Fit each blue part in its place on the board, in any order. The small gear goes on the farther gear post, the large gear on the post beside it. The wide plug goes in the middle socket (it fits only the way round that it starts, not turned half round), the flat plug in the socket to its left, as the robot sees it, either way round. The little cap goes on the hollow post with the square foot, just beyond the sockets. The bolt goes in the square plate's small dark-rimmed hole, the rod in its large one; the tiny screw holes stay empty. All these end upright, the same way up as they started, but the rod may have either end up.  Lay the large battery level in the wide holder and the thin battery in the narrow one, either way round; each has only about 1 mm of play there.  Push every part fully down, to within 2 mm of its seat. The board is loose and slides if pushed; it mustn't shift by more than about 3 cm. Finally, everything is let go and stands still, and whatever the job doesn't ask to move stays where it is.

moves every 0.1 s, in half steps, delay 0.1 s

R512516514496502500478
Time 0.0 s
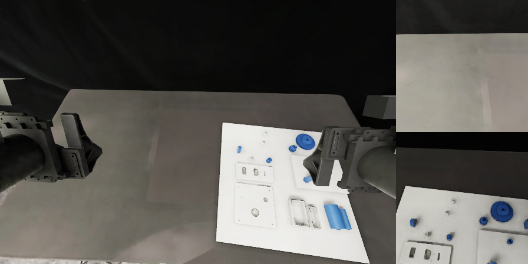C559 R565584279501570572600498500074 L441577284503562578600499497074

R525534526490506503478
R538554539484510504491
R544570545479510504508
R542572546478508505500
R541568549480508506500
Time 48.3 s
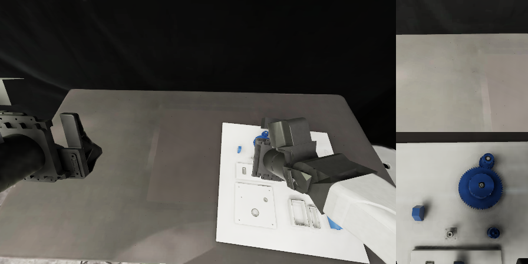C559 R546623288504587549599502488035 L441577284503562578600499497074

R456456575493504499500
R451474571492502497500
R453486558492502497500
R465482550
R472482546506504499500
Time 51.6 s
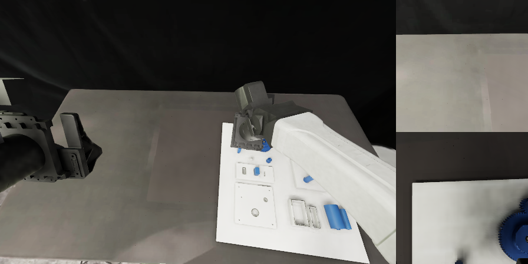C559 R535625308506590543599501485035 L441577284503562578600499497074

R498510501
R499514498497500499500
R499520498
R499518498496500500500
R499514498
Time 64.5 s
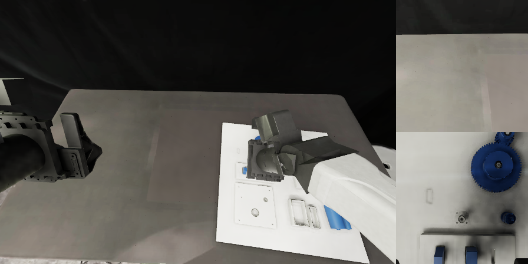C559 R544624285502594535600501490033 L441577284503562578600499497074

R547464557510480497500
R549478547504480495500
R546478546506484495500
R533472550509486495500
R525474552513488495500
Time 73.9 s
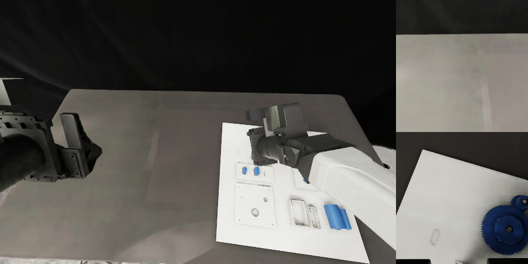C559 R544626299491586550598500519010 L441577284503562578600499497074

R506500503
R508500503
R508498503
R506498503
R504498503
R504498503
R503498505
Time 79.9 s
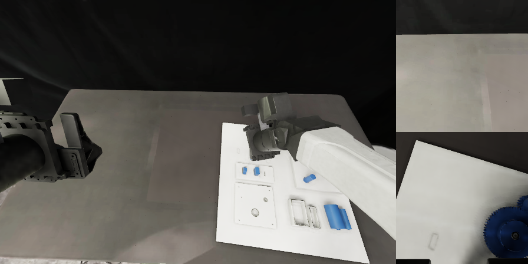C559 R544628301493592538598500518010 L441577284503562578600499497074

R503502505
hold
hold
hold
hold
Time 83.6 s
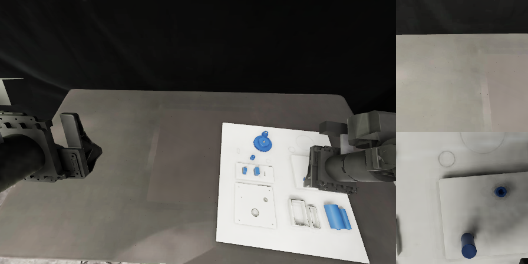C559 R579620274505596526598500480037 L441577284503562578600499497074

R508470498516500496500
R507470501516500496500
R506470503516500496500
R501468506516498496500
R500466509516496496500
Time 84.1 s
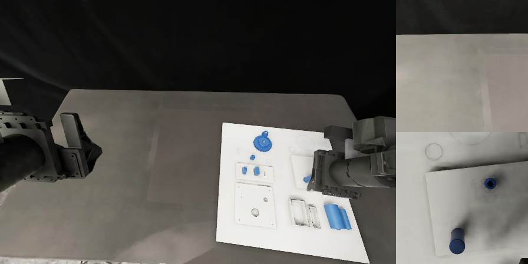C559 R581622272506597525597500477037 L441577284503562578600499497074

R498464510516496496500
R497464511518496495500
R497464511518496495500
R496464509516496496500
R496468509514496497500
R495480507508496498500
R495492503
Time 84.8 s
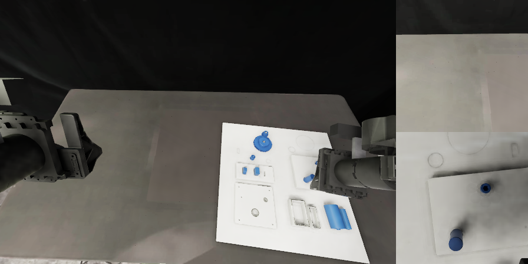C559 R582618273507595531598500478037 L441577284503562578600499497074

hold
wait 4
R498504519507500501500
R501508538513498500500
R504512547516498501500
R502518539510498502500
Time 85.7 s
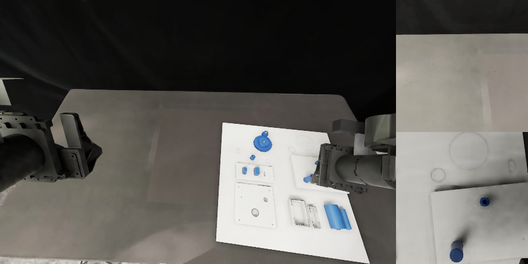C559 R583617278509592538598499478037 L441577284503562578600499497074

R499524528504498503500
R497536515496498505500
R495540507492498506500
R493538504492498506500
R495534503492498506500
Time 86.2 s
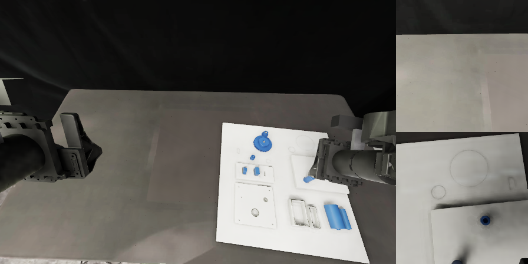C559 R584619282510590542598499479037 L441577284503562578600499497074

R495534503492498506500
R494538501491500505500
R496534502493500504500
R496528500493500504500
R495528498493500504500
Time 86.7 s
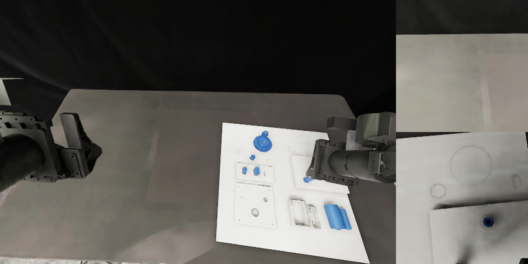C559 R583621283509591540598500479037 L441577284503562578600499497074

R495528498491500505500
R495530498491500505500
R496528500493500504500
R496522500496500505500
R496520500496500505500
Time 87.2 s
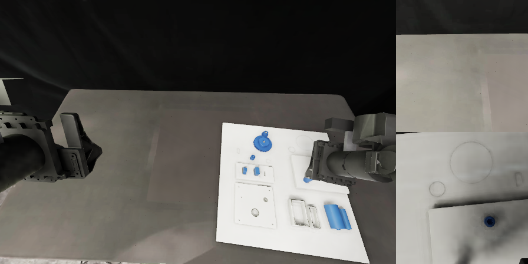C559 R583623282509592539598500479037 L441577284503562578600499497074

R496520500496500505500
R496520500496500505500
R496518500
R497512499
R497504499
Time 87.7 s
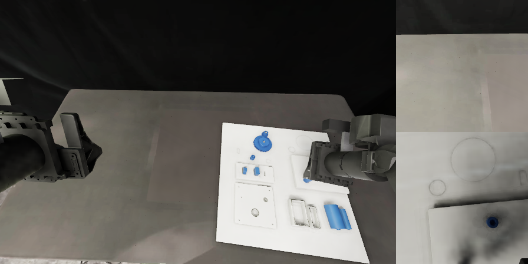C559 R583625282507592537598501479037 L441577284503562578600499497074

hold
hold
hold
R502500499500500500463
R502500499500500500463
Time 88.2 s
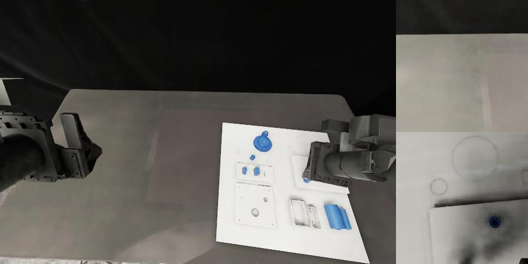C559 R583625282507593537598501479029 L441577284503562578600499497074

R502500499500500500479
R502502499499500498487
R502502499499500498487
R502502499500500500487
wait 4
R500486500502500499490
R500474500506500499490
R502460504512500496490
R501446506516500496490
R497434506521498496490
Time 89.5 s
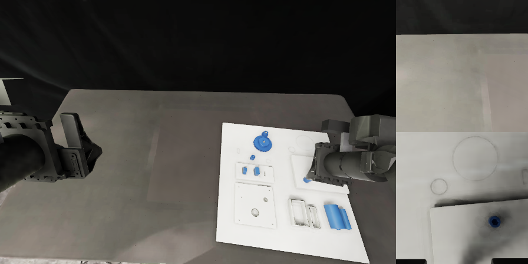C559 R583624282507592538598501480013 L441577284503562578600499497074

R491430505521498496490
R466444491512488496490
R440460475503478496490
R429476467496474497490
R430480464495472496490
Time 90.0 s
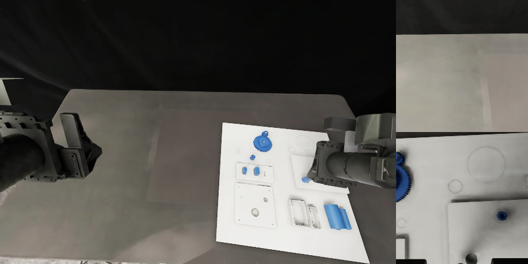C559 R577618280505590542599501486013 L441577284503562578600499497074

R430478464495472496490
R425476460495470496490
R448474473500478496490
R448476473498478496490
R442478467498476496490
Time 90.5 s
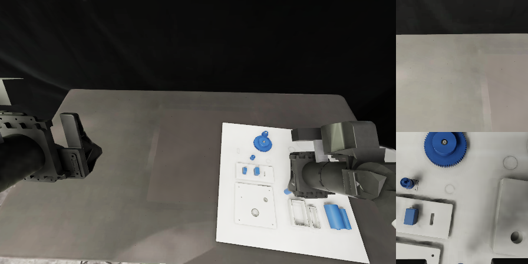C559 R563618273498593536600501504013 L441577284503562578600499497074

R428478461495472496490
R447476471498478496490
R450480474501480497490
R451480476501482497490
R447482471498480496490
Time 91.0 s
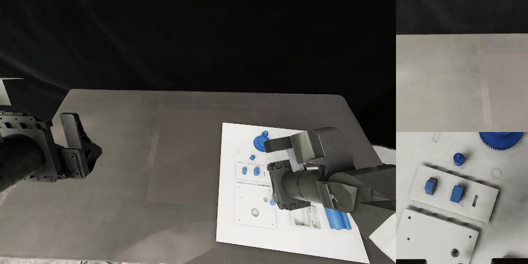C559 R550618266493596528598501521013 L441577284503562578600499497074

R456482476499484498490
R468480483502490499490
R479488490504494498490
R486496494
R488500495504498498490
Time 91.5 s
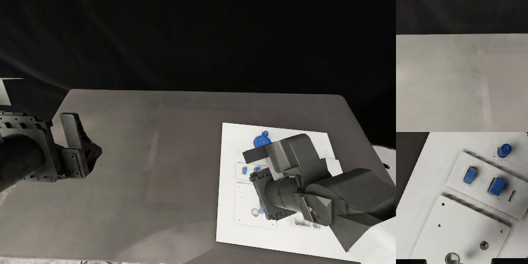C559 R543618262491597524595501532013 L441577284503562578600499497074

R492502497
R491502500
R493504499504500498490
R492504497
R493502499502498499490
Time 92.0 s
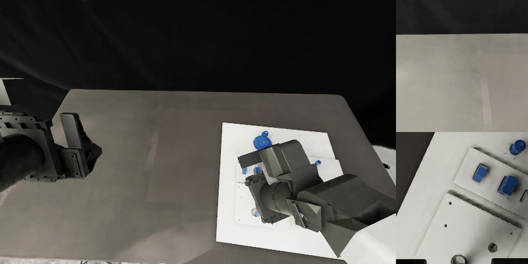C559 R541621261490597524594501534013 L441577284503562578600499497074

R496498500
R498496501
R499494503
R499494503
R499494503
R497494504
R497494504
R499494503
R500494504
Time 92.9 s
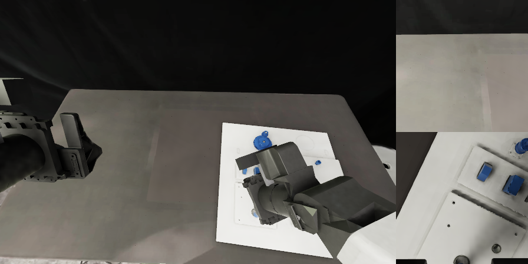C559 R540622260490597524594501535013 L441577284503562578600499497074

R502494504
R500494504
R499494503
R499494503
R497498504
R497504504500502500490
R498508505499502498490
R498512505
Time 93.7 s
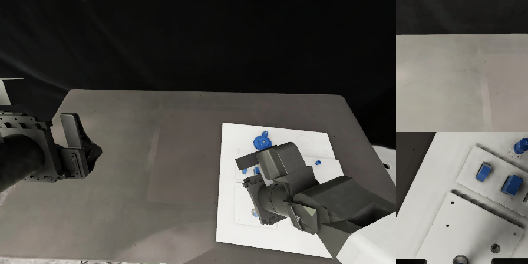C559 R540622260491597524594500534013 L441577284503562578600499497074

R498510505
R497508504
R499506503
R499506503
R499506503
R499506503
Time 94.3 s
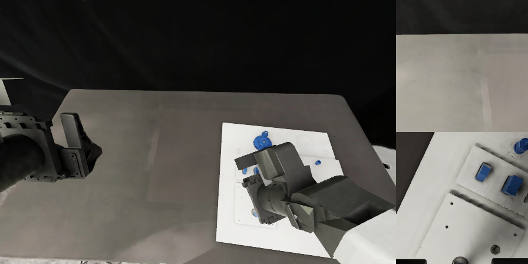C559 R540622261492597524594500534013 L441577284503562578600499497074

R498506501
R500504500
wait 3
R500502500
R499502503
R499502503
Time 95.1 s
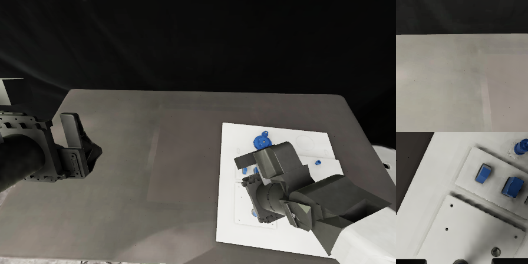C559 R540623261492597524594500534013 L441577284503562578600499497074

R498502505
R498502505
R497502508
R498502505
R498500505
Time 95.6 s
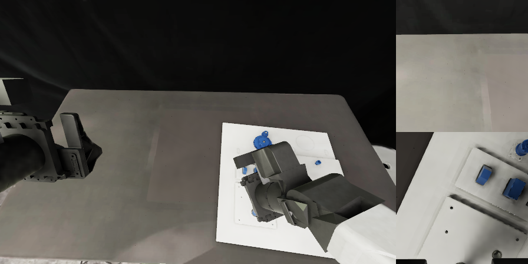C559 R540624261492597523594500534013 L441577284503562578600499497074

R501498502506500503490
R503498501512500505490
R503500496516500505490
R504498495517500507490
R506500495516500505490
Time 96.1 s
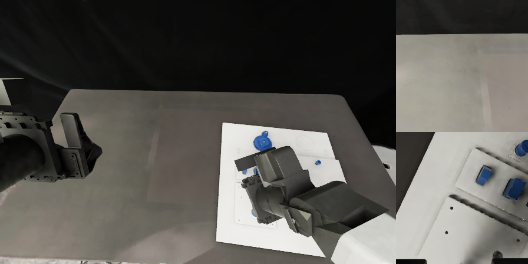C559 R540625261490596528594500534013 L441577284503562578600499497074

R505502493516500505490
R506502495511500503490
R506502495505500502490
R505502497
R505502497
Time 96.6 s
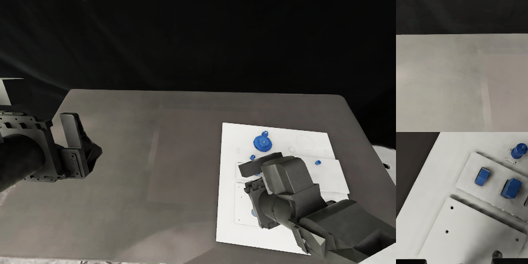C559 R540625261488593534594500534013 L441577284503562578600499497074

R505502497
R505502497
R504502495
R503502496
R503502496
R503502496
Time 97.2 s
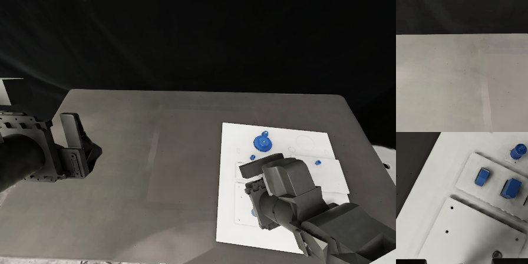C559 R540625261487592536594500534013 L441577284503562578600499497074

R503502496
R503502496
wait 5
R500498500500500500526
R498496501500500500526
R497478504506502503523
R496456509514502506500
R494436514525502509500
R493426517529502512500
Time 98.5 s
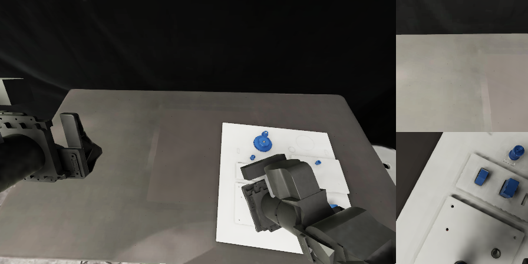C559 R540622261486591539594500534039 L441577284503562578600499497074

R494434514525502509500
R496446513521502510500
R524460524512510505500
R551468537505520504500
R542476532502516504500
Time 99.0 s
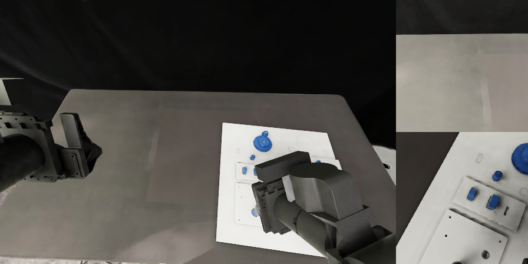C559 R543614262484585550595499530039 L441577284503562578600499497074

R540472542500514504500
R545470551498516505500
R561470561497522504500
R539472550500514504500
R540474551500514504500
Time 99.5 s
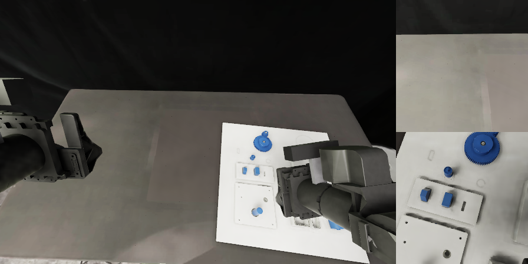C559 R556614267493588546599500515039 L441577284503562578600499497074

R548474554500518504500
R566474563497524504500
R546474550499516503500
R546474553501516502500
R553474554499518503500
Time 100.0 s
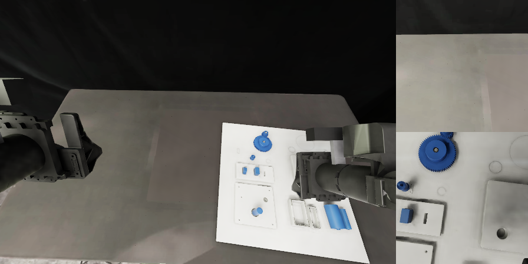C559 R567613273499591541600501501039 L441577284503562578600499497074

R571476562498524501500
R552478552501518502500
R552480552500518500500
R560482555497520499500
R575484562497526499500
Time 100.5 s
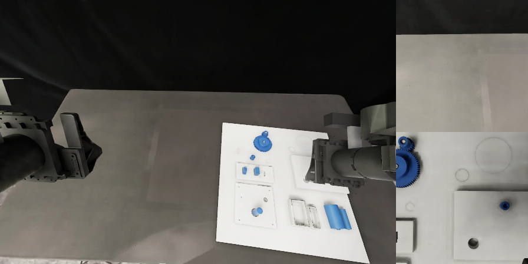C559 R579613279503594535599501488039 L441577284503562578600499497074

R557486549501520497500
R544500542503518496500
R534510539504516498500
R535518538504516498500
R535514538504516498500
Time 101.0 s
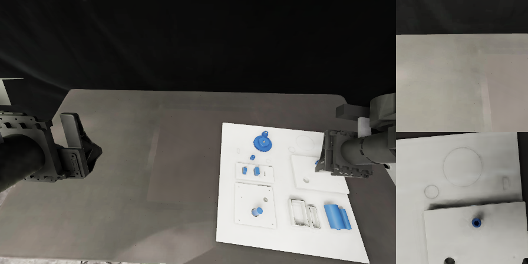C559 R588616284506595530598501479039 L441577284503562578600499497074

R527508535505514497500
R523504535507510496500
R519502533508510498500
R517504527506508499500
R516506526506508499500
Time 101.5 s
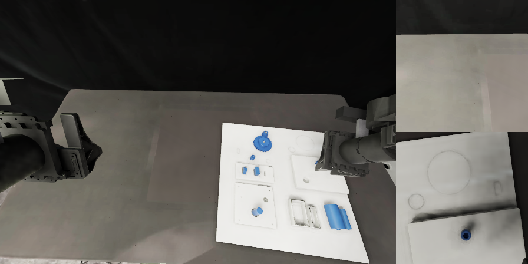C559 R591620286508595529597500475039 L441577284503562578600499497074

R513510525504508498500
R511512521504508498500
R509510518502508499500
R507506514502508499500
R507504510500506500500
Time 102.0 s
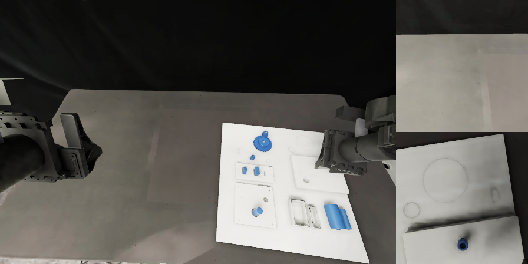C559 R592622288508595531596500474039 L441577284503562578600499497074

R507504510502506499500
R506504512502506499500
R506504511500506500500
R505504509
R505498509
R506490511
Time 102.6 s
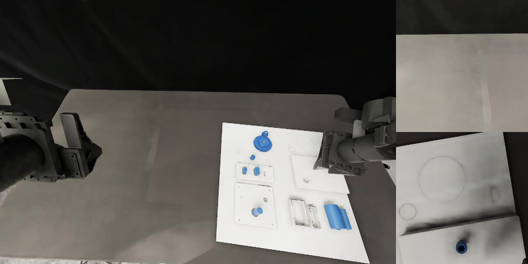C559 R593624288509595529596500472039 L441577284503562578600499497074

R506486511
R503488510
R500494504
hold
hold
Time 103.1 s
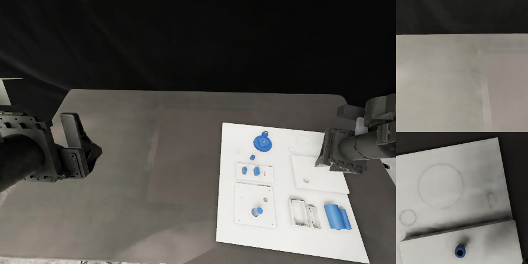C559 R593622289510595531596500470039 L441577284503562578600499497074

hold
R502504512504500500495
R507510526510500497495
R506510524508500498500
R506512520506500499500
R506514520506500499500
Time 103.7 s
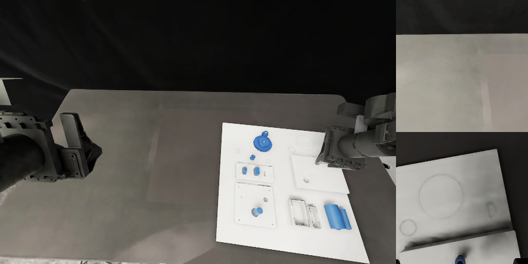C559 R594623293511593535596500470033 L441577284503562578600499497074

R506512524508500498500
R503510514
R501514506
R500516504498500501500
R501520502
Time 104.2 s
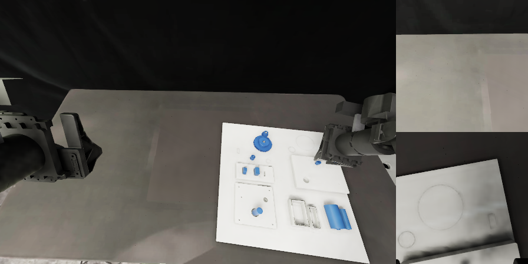C559 R595624296512592538596500470033 L441577284503562578600499497074

R501520502
R501516502
R500514500498500501500
R498516496
R498516496
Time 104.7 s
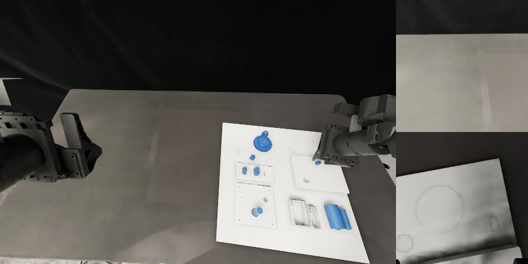C559 R595627296512592537595500470033 L441577284503562578600499497074

R498512496
R498510496
R498510496
R498508496
R498510496
R498510496
R497510495
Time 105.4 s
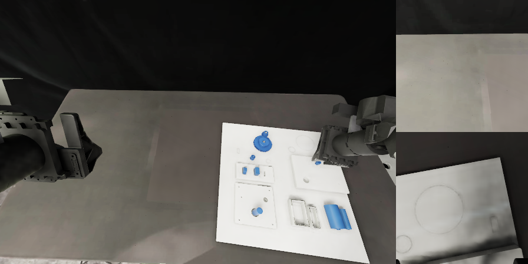C559 R596627296511592537595500470033 L441577284503562578600499497074

R497508495
R496508493
R497508495
R497506495
R498502496
hold
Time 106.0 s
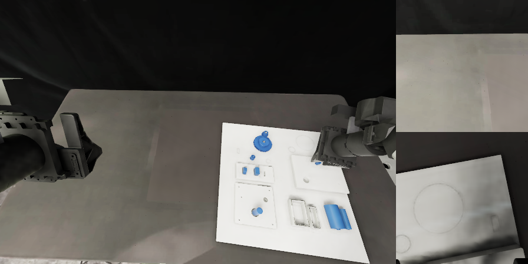C559 R595628296511593536595500470033 L441577284503562578600499497074

hold
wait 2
R500500500500498500467
R500500500500498500467
R500500500500498500481
R500498500500498500491
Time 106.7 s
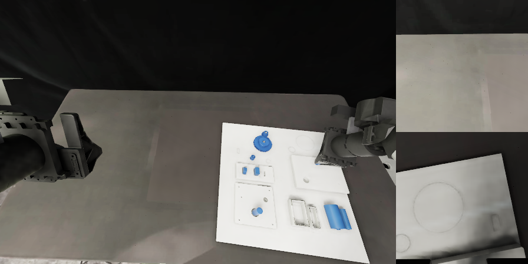C559 R595628296511593536595500470010 L441577284503562578600499497074

R500498500500498500491
R500500500500500500491
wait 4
R500486500502500499491
R500474500505500497491
R501460502510500497491
R500448504512500496491
R499436507515500494491
R497430508518498495491
R471442492512492496491
R444456475505484497491
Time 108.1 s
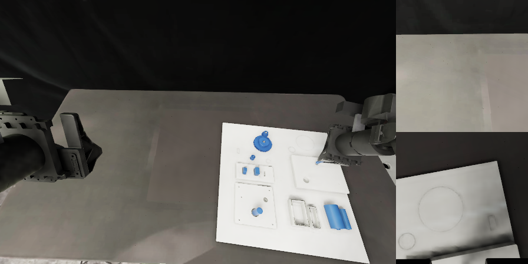C559 R595623296512591540595500470010 L441577284503562578600499497074

R445468472501482497491
R431474471497478499491
R427476468496476497491
R419476461495474498491
R414476461496472497491
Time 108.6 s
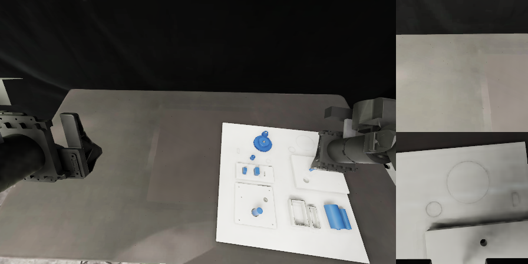C559 R584622288508593536598499481010 L441577284503562578600499497074

R417476462497474499491
R418476459496474500491
R420478458496474500491
R418480459497474499491
R418480459496474500491
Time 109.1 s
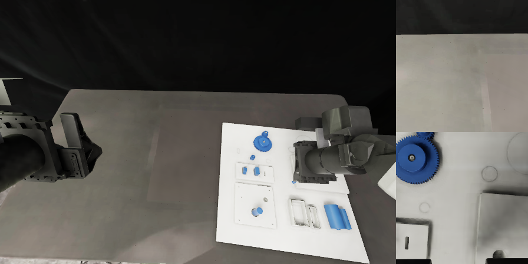C559 R568621279501596529600499498010 L441577284503562578600499497074

R423482461496476500491
R433486467498480501491
R441488470500482500491
R450486474501486502491
R460484480501490502491
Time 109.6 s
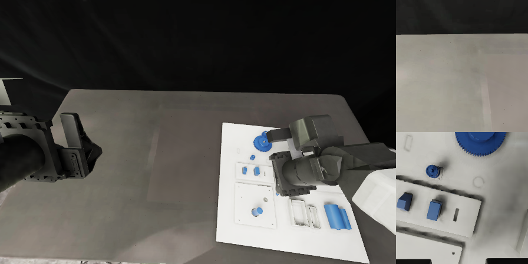C559 R555621272497597523599499515010 L441577284503562578600499497074

R471490488
R478498491
R480502492
R482500496505498502491
R481498498505498502491
